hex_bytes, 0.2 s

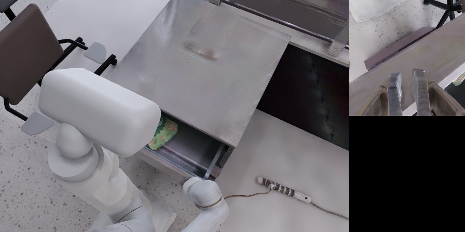R 44 1103 212, -27 89 38, -54 -46 71, 14. Camera 970, 0 91 42, 100 0 0

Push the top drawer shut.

6F288C84978D7588ECEBF
